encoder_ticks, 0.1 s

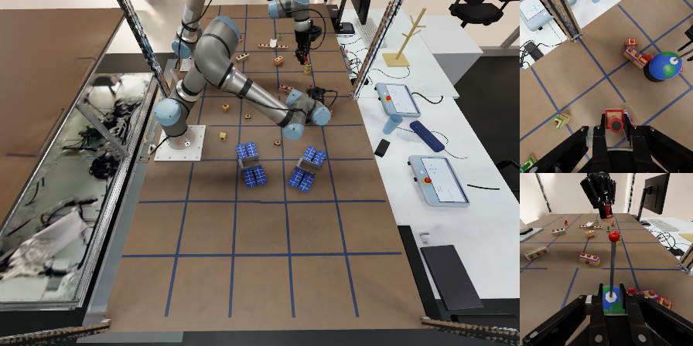R joints 75 -52 85 -98 -34 -119, 693 -197 137, 0 87 -50, 100 0 0, 30. L joints -104 -120 -78 -60 86 22, 685 46 207, 20 -13 -97, -58 -81 -1, 31. Camera 434 -1131 991, -1 49 -87, 100 -1 -1
2902,1452,3012,931,1659,696,30,868,682,1165,1365,3023,2294,31

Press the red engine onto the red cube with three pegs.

2906,1454,3016,921,1661,702,31,868,682,1165,1365,3023,2294,0
